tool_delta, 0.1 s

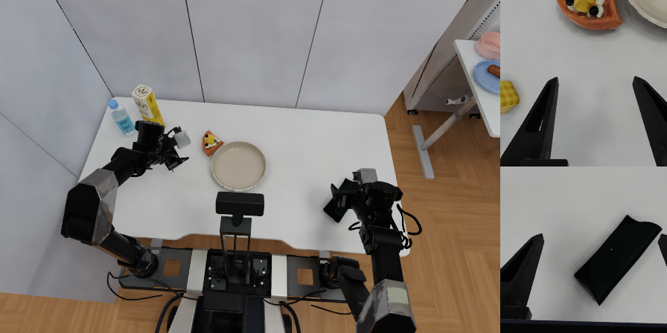R 318 771 347, -2 59 81, 100 1 2, 96. L -216 823 501, 39 73 57, 49 36 -79, 65. Camera 952, 2 88 47, 100 -2 0

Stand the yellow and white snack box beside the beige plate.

R505502495499502499501 L474437482519507470532
